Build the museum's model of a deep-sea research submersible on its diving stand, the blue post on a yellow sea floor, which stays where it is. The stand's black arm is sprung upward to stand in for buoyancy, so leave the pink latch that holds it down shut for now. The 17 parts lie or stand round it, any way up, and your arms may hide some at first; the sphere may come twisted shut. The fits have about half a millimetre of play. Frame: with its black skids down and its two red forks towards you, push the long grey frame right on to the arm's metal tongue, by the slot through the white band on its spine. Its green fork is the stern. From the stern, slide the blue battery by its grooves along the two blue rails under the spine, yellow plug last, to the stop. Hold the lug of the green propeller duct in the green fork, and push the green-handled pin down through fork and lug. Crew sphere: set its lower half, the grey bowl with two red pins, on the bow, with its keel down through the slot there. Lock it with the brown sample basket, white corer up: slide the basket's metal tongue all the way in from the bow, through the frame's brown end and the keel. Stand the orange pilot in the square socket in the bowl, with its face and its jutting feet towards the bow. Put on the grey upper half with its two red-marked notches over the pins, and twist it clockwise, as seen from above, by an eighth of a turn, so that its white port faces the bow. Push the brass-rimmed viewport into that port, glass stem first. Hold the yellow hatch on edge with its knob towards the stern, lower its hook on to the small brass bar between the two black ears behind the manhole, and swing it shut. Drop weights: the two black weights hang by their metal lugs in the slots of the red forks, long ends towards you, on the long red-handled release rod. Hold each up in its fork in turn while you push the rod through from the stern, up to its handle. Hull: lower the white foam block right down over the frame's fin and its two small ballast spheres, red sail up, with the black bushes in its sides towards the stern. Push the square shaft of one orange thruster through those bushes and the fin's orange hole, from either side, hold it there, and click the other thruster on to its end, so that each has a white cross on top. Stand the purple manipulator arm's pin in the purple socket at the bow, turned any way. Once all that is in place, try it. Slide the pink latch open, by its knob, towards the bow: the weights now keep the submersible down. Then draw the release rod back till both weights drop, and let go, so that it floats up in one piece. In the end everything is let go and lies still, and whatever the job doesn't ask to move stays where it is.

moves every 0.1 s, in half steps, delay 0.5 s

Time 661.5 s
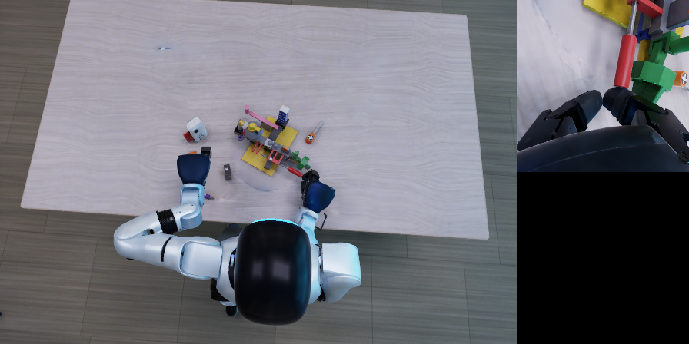C577 R538740300481583552527453584000e545707227 L462719306502597525524475594062e429677255

L498502492520528531492
L499504490520528531494
L501508490520528531492
L503510488520528531494
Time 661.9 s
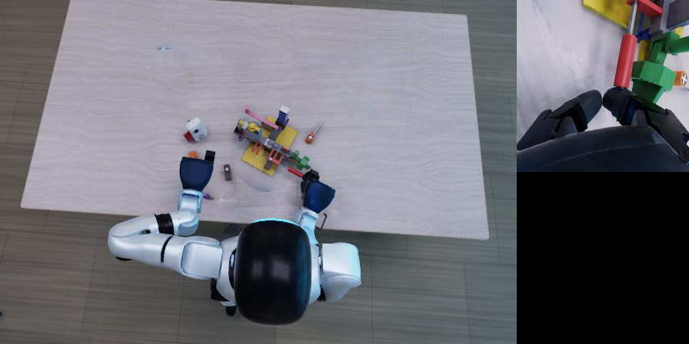C577 R538740300481583552527453584000e545707227 L463718304493593536544471585055e428674255

L505516488520528533493
L509518487518528533495
L511524487518528533500
L515528487518526531500
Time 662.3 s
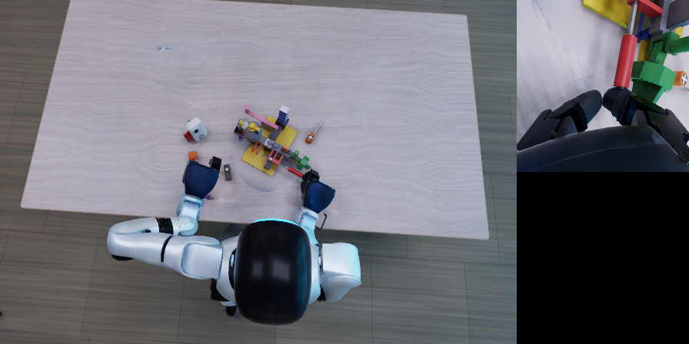C577 R538740300481583552526453584000e545707227 L464718302485586549563470572048e428674255

L519536487520526531500
L521540487520528531500
L525548487520528533500
L529550486518526531500e524546495
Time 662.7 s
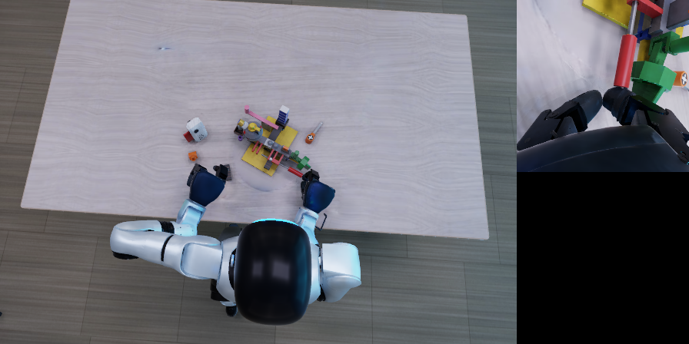C577 R538740300481583552526453584000e545707227 L466721300480576562579475556042e429677255

L520536491511518523500e516532493
L512534493511514521500
L514532495511514519500
L518536493509514518500
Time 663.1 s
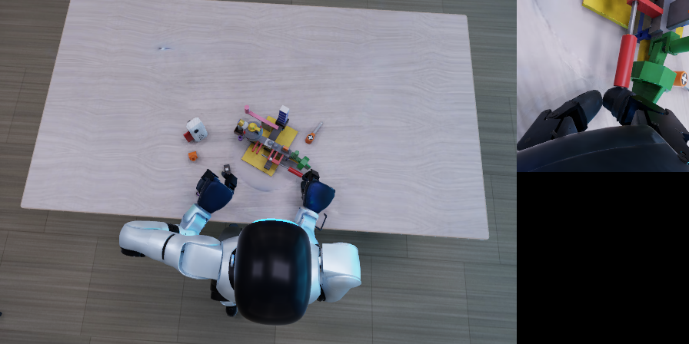C577 R538740300481583552526453584000e545707227 L472728297480565573591484539042e432684256

L506528494507510516500
L504524498503506512500
L502522502500504508500e513510515
L502522502500502506500e515510519
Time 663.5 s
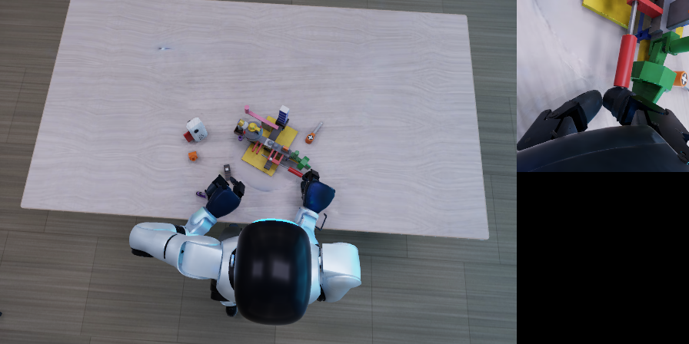C577 R538740300481583552526453584000e545707227 L477734296482556581596491527042e435690256

L498522502
L492524500498498504500
L496522502
L496518504498500504500
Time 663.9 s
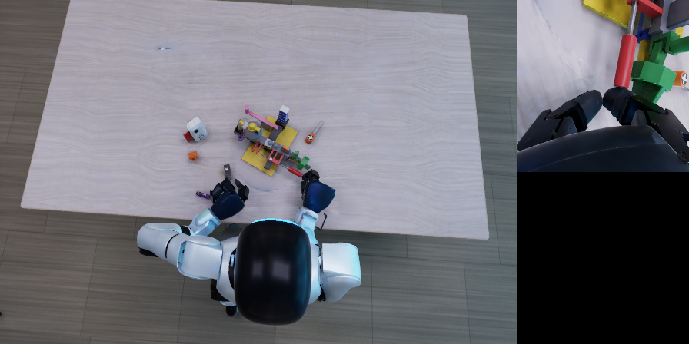C577 R538740300481583552526453584000e545707227 L479737296484551584598497521042e438693256

L494512502
L492506500
L494504500
L494504500
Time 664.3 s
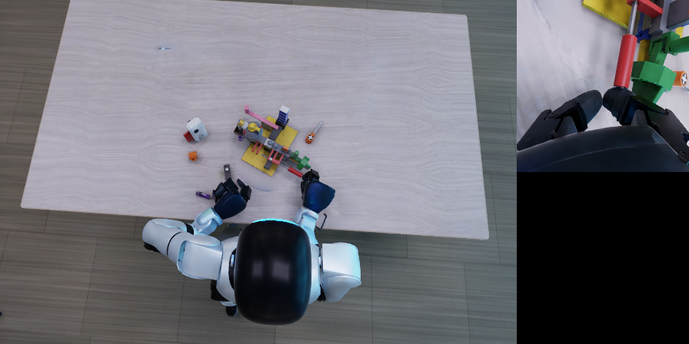C577 R538740300481583552526453584000e545707227 L480740297484551585598497520042e440695258

L492504500
L492506498
L492506498
L492506498
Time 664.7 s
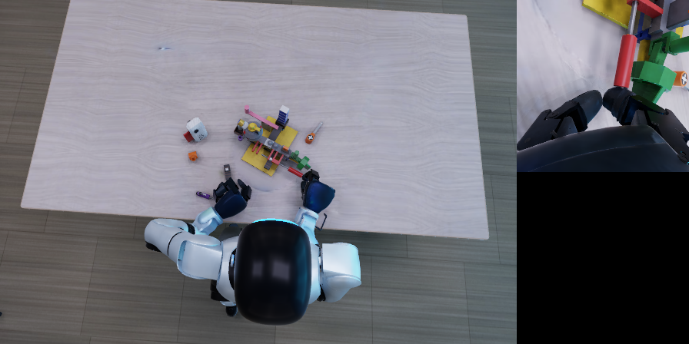C577 R538740300481583552526453584000e545707227 L480741297485550585598498519042e441695258

L492506498
L492506498
L494504498
L494504498
L494504498
L494504498
L494504498
L494504498
L496504498
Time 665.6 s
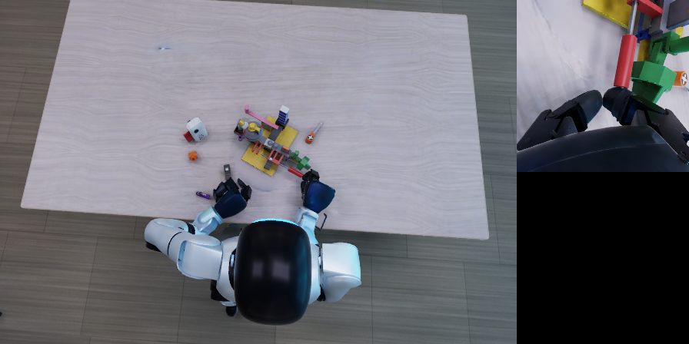C577 R538740300481583552526453584000e545707227 L480741297484551585598499519042e441695259

L496504498
L496504498
L494504498
L494504498
L496504498
L496504498
L494504498
L494504498
L492510504
L490516509
L489518511
L490514509
L490512509
L493512512
L493510510
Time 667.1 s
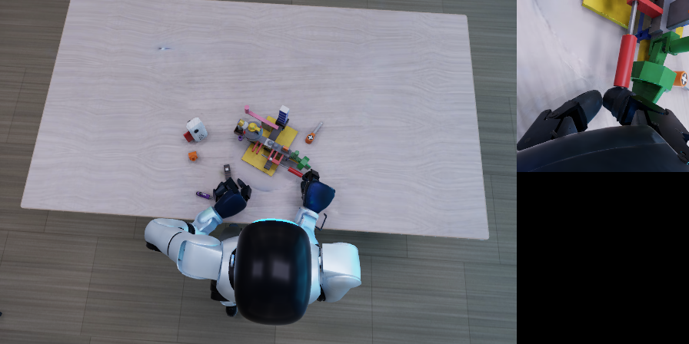C577 R538740300481583552526453584000e545707227 L480742298485550585598499519042e441696259

L495508510
L495506512
L495506510
L494506506
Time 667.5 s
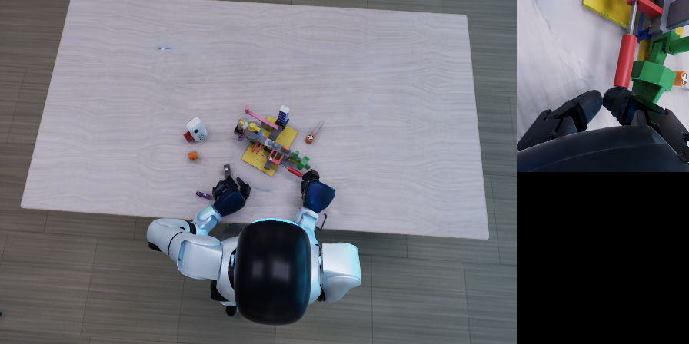C577 R538740300481583552526453584000e545707227 L479744299485551585598499519042e442696259

L494506502
L494506500
L494506500
L494506500
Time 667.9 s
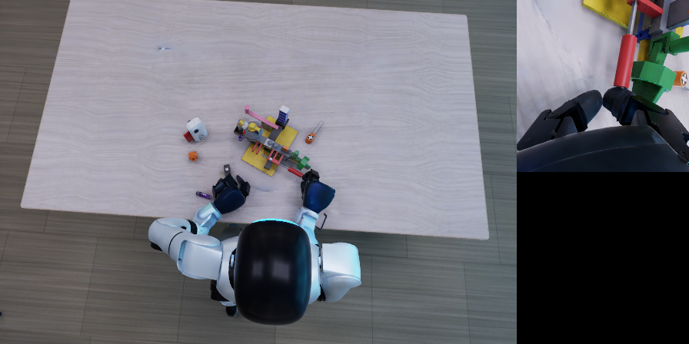C577 R538740300481583552526453584000e545707227 L479744301485550585598498519042e443697259

L494506500
L494506500
L494506500498498502460
L494506500498498502460
L502506498496502502471
L510504491494504500485
L506504494496502500485
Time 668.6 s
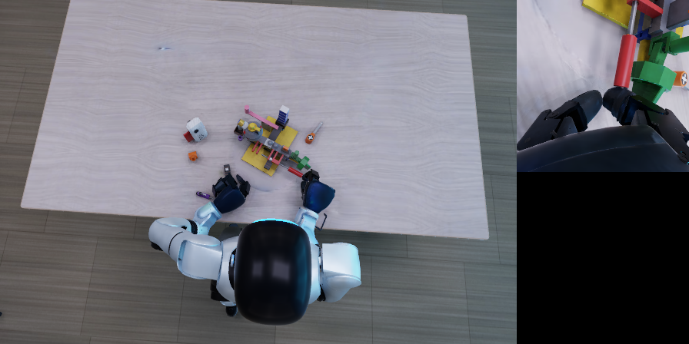C577 R538740300481583552526453584000e545707227 L479744301485550585598498519042e443697259

L506504492496504500485
L504506492
L503506490
L504506492
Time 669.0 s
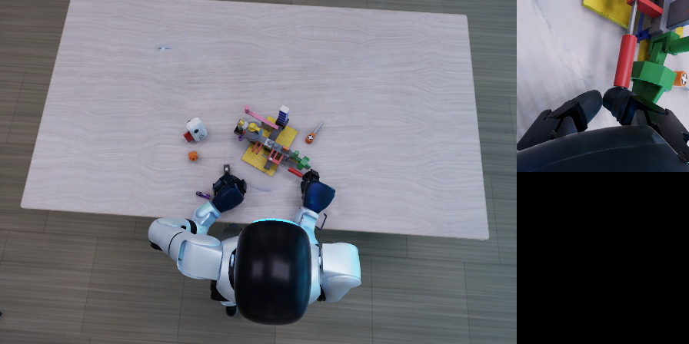C577 R538740300481583552526453584000e545707227 L477744302482549585598499521018e443697259

L504506492
L504506492
L504506492
L504506492
L504504492
L504504492
L502504494
L502502496
L502502496
L502502496
L502502496
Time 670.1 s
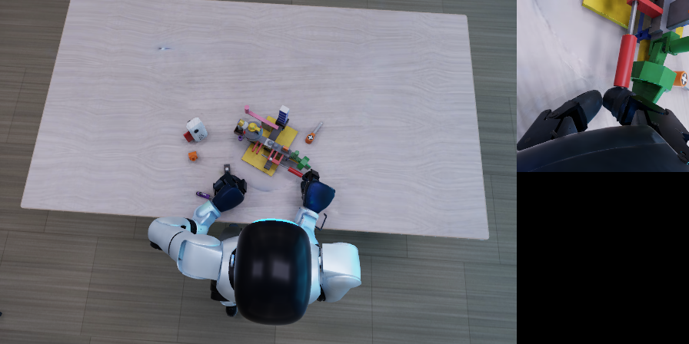C577 R538740300481583552526453584000e546707227 L478744302483550585598499521018e442697259

L502502496
L502502496
L502502496
L502502498
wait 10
Re502500502
R500498502502500504500e512500505
R500496504504498508500e529500508
R500494502505494512500e543498512
R502496500503494514500e551494513
R502498496501494516500e555492515
R504504492497496516500e553490517
R505508488493496512500e547488515
R505508488493498510500e537488512
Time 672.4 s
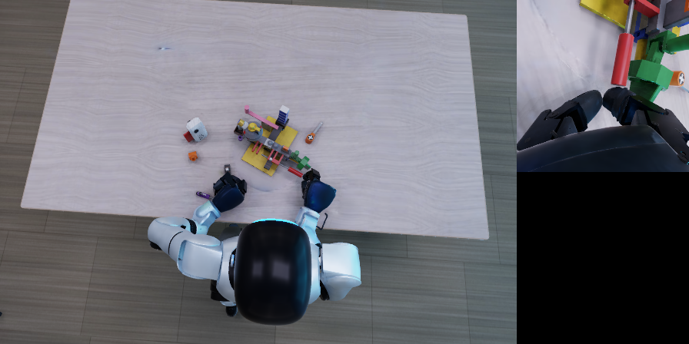C577 R539739301479582553526452584000e550707228 L478744302483550585598499520018e442696259

R506506492494500506500e525492509
R504502496e512496505
hold
hold
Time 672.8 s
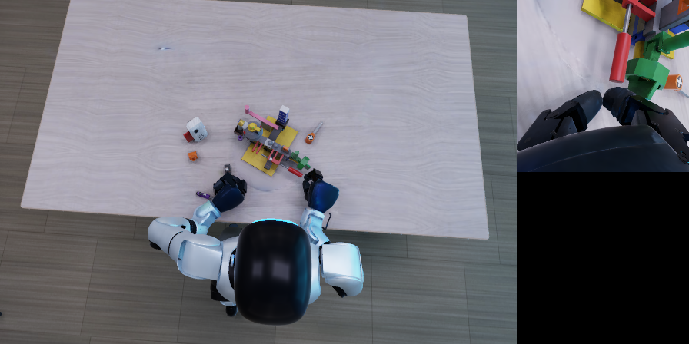C577 R539739300470580552525454585000e558706231 L478744302483550585598499520018e442696259

R504498502
R504500502
R504500502
hold
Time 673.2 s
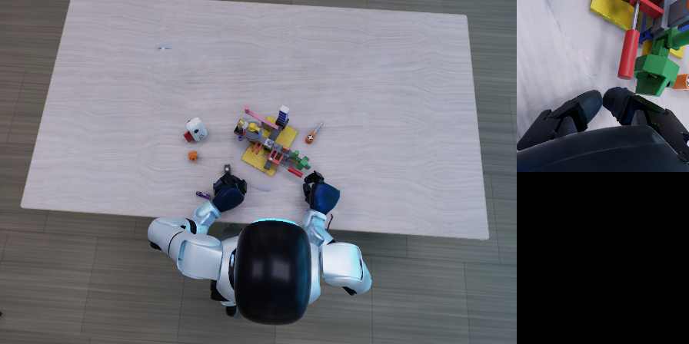C577 R539740298467581549526458587000e562704232 L478744302483550585598499520018e442696259

hold
hold
L502482498
L502464498
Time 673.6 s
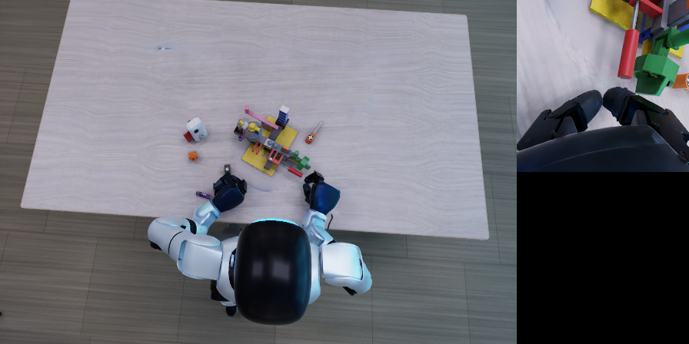C577 R539740298468581550526457587000e562704232 L478744302483550585598499520018e442696259

L490430503502504500490
L483400513508508498490
L471384524512522497490
L473386524512534497490
L487412525510540495490
L497436524508540498490
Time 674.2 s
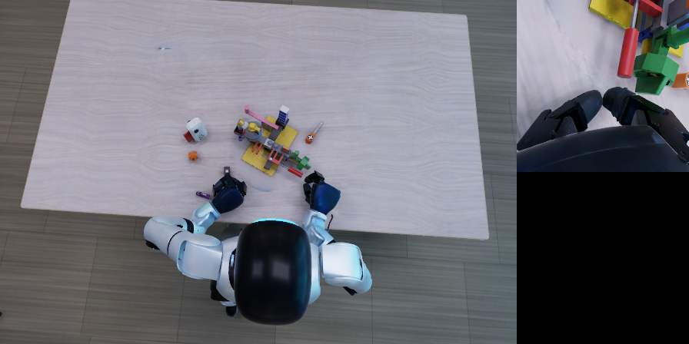C577 R540740299468581550526457587000e562704232 L477741300483553583598503518018e438690260

L519468525506542498490
L524484527508542500490
L540514526506538498490
L547532523504532496490
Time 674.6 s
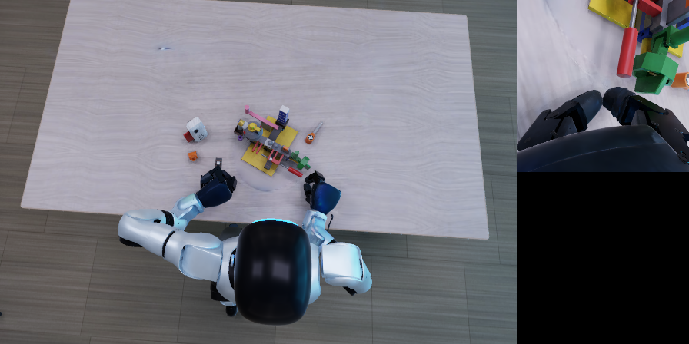C577 R540740299468581550526457586000e562704232 L470724303497549587600505500018e431677262

L543530524506524496490
L537530524508516498490
L540530526508512498490
L541532524508508496490
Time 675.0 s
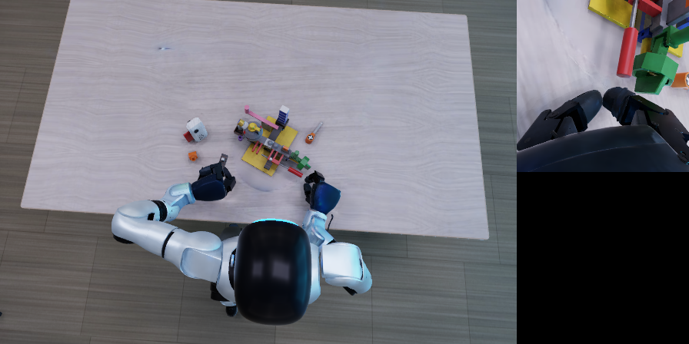C577 R540740299468581550526457586000e562704232 L475723304522550584596504473018e431674265

L519518525508504498490
L513512525508500498490
L516506527508500496490
L521506525508500496490
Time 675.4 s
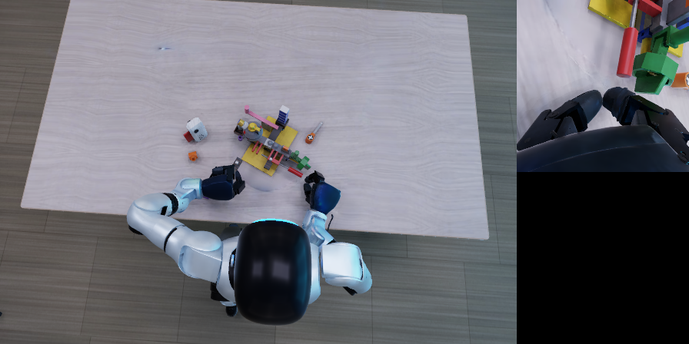C577 R540740299468581550526457586000e562704232 L484732304535552578591501458018e436681269

L515502525508498496490
L511498525508498496490
L510492529510496495490
L508486534510496495490
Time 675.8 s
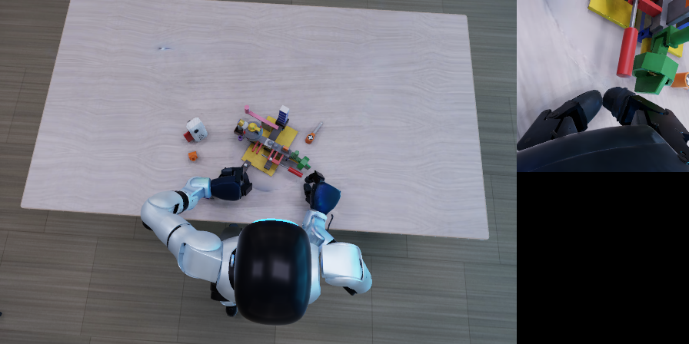C577 R540740299468581550526457586000e562704232 L489738304540553575588500453018e442687271

L508482536510494495490
L510480537510496495490
L510478535510496495490
L506480530510496495490
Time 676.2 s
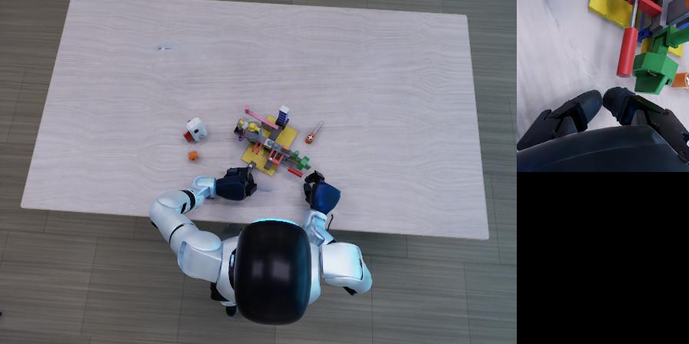C577 R540740299468581550526457586000e562704232 L492741305541553574588500452018e445690272

L501480526510494495490
L501478524510494495490
L503480524510494495490
L503480524510496495490
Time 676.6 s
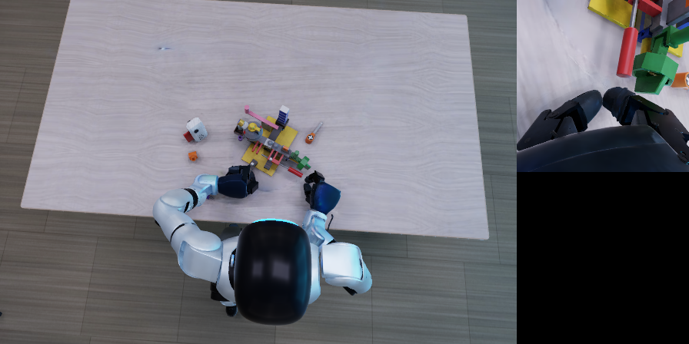C577 R540740299468581550526457586000e562704232 L493742307541553574588500452018e446691273

L501480524510496495490
L501480522510496495490
L501478522510496495490
L501478522510496495490
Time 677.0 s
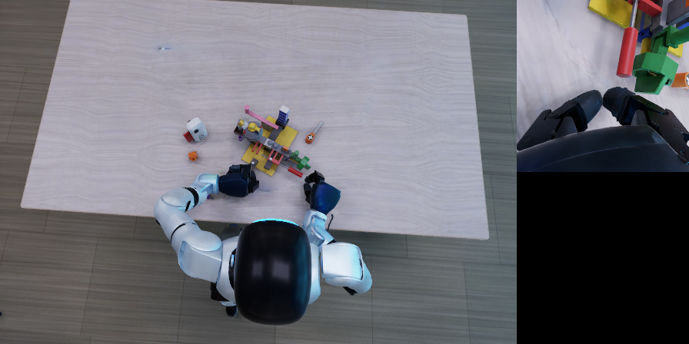C577 R540740299468581550526457586000e562704232 L493742307540553574588500452018e447691273

L501480522510496495490
L501480524510496495490
L501480524510496495490
L501480524510496495490
L501480524510496495490
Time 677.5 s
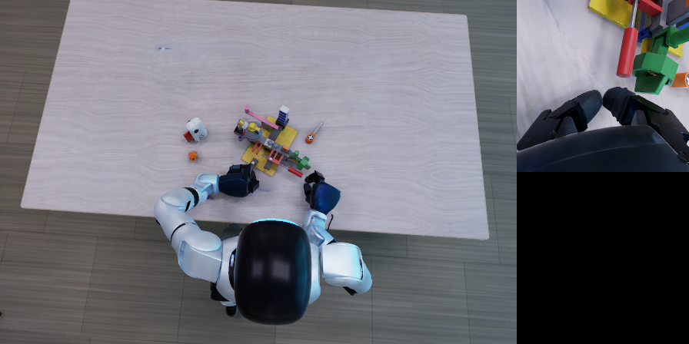C577 R540740299468581550526457586000e562704232 L493742307541553574588500452018e447691273

L501480524510496495490
L503480524510496495490
L503478524510494495490
L503478524510494495490
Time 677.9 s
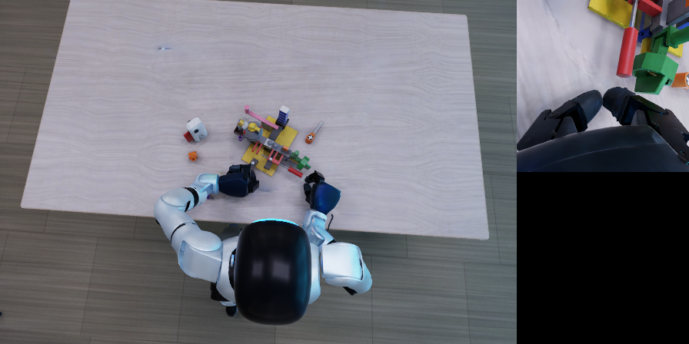C577 R540740299468581550526457586000e562704232 L493742307541553574588500452018e447691273

L503480522510496495490
L501480522510496495490
L501480522510496495490
L501480522510496495490
L501480522510496495490
L501480522510496495490
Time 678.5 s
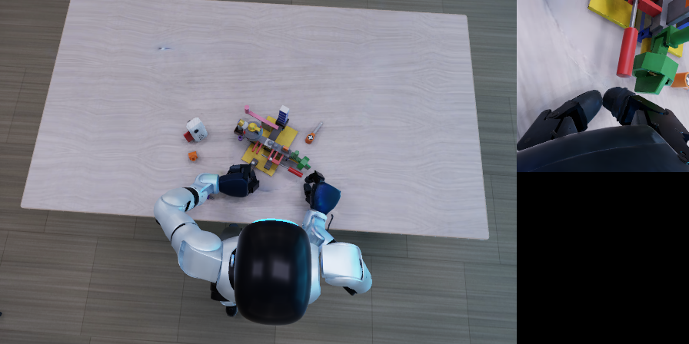C577 R540740299468581550526457586000e562704232 L493742307540554574588500453018e447691273

L499482520508496496490
L499488514506498498490
L498494508
L498496506
L500496504
L500496504
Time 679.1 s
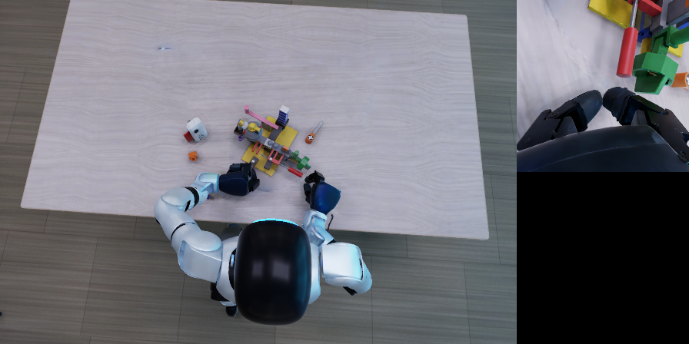C577 R540740299468581550526457586000e562704232 L493740309540551576589500453018e447691273

L501490510502494500490
L501486514502490500490
L503482516500488500490
L505482516500486500490
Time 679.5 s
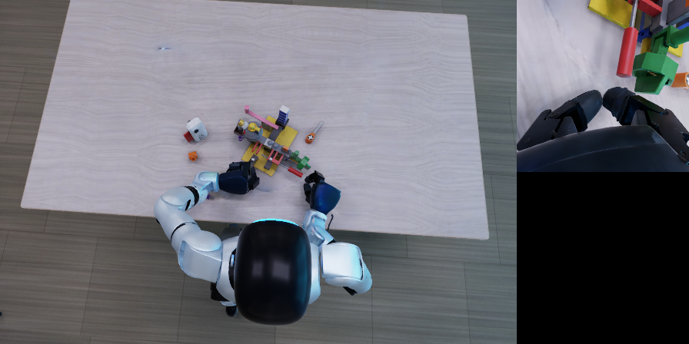C577 R540740299468581550526457586000e562704232 L493740310540550577589500454018e447690274

L503486514500490500490
L504492506
L502494506
L502494506
L502494506
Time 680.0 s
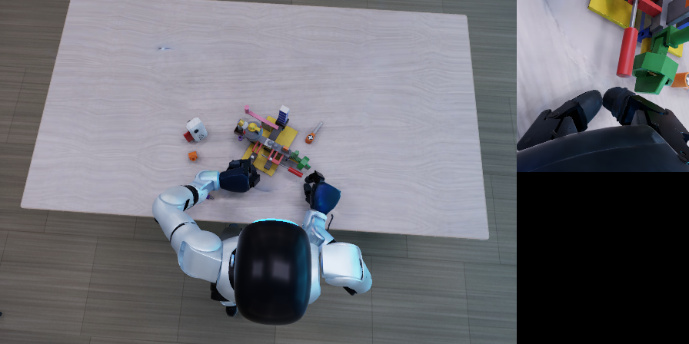C577 R540740299468581550526457586000e562704232 L493738312534550579592501460018e446689274

L502494506
L502494506
L500494506
L502494506
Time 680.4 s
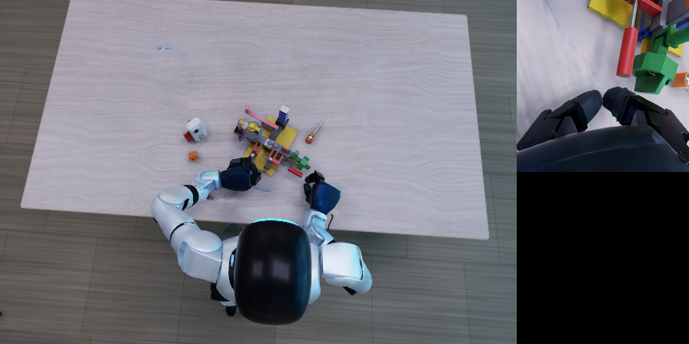C577 R540740299468581550526457586000e562704232 L494737313533551579592501461018e446689274

L502494506
L502494506
L502494506
L502494506
L502494506
L500494506
L500496504
L500496504
L500496502
L500496502
L500496502
L500496502
L500496502
L500496502
L502498502
L500498502
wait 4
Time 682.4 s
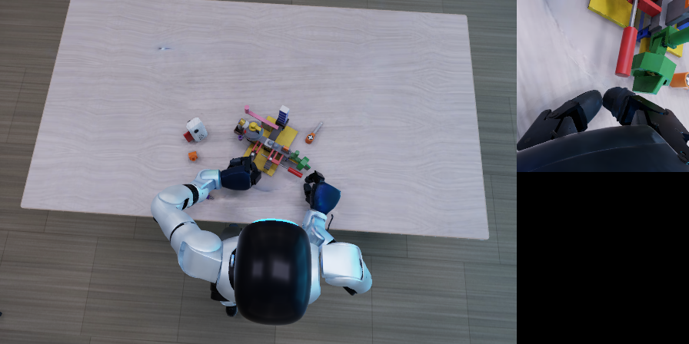C577 R540740299468581550526457586000e562704232 L494737313533551580592501461018e446688274

L500498502502502500490
L500498502500504502490
hold
L502500500498506502490
L502500498498506502490
L502500498496508502490
L502500500
hold
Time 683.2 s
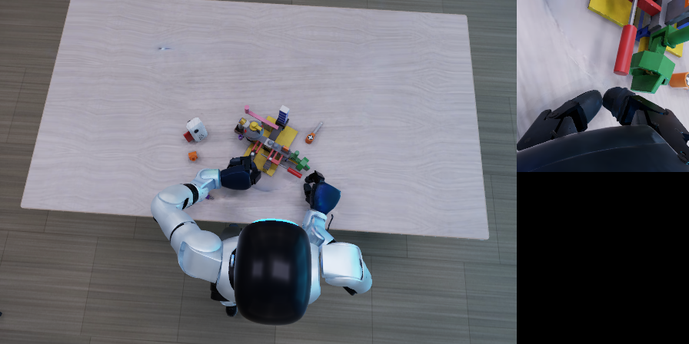C577 R540740299468581550526457586000e562704232 L494737313533551579592501461018e446688275

hold
L502502502
L504502502
hold
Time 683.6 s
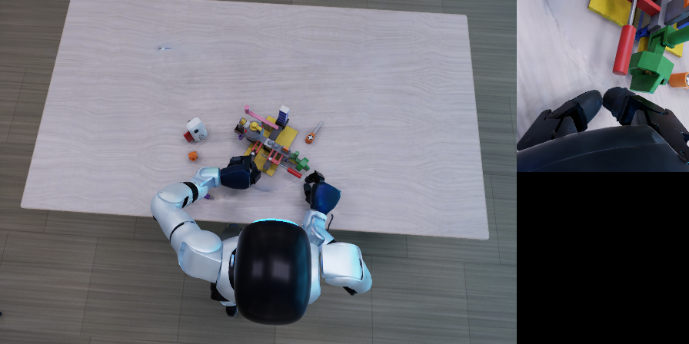C577 R540740299468581550526457586000e562704232 L494736313535553577591502458018e446688275

L504500502
hold
L504500502
L504500504
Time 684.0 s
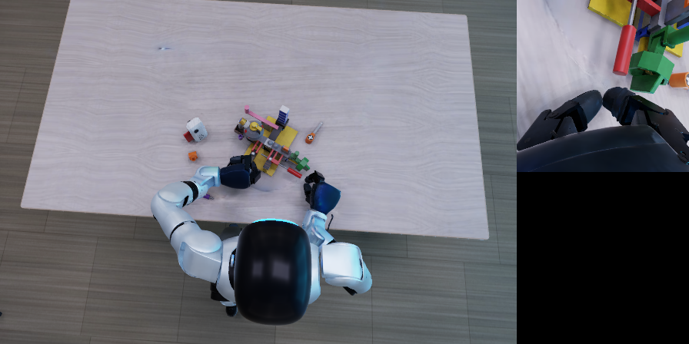C577 R540740299468581550526457586000e562704232 L494737314535553577590502457018e446687276

L504500504
L504500506
L504500504
L504500504
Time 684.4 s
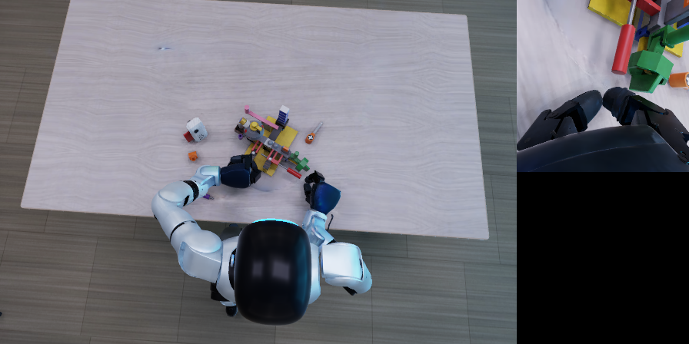C577 R540740299468581550526457586000e562704232 L494737314535553577590502457018e446688276

L504500504
L504500506
L504500506
L504500506
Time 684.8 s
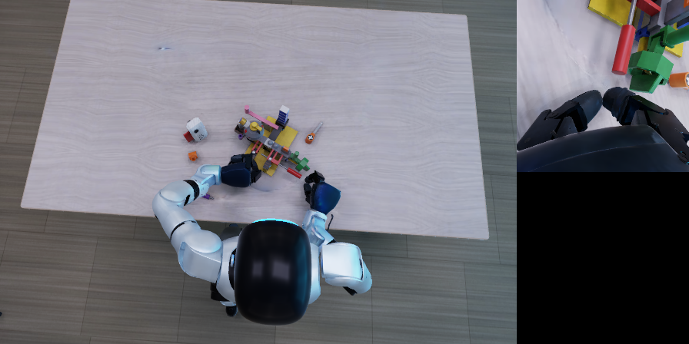C577 R540740299468581550526457586000e562704232 L494737315535553577590502457018e447688276

L504500504
L504500504
L504500504
L504500504
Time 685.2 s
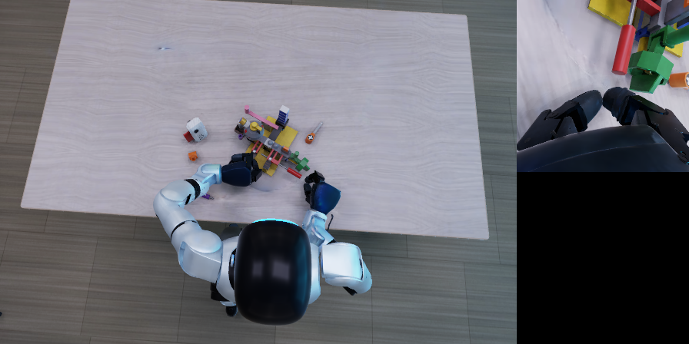C577 R540740299468581550526457586000e562704232 L495737315536553577590502457018e448688277

hold
hold
hold
hold
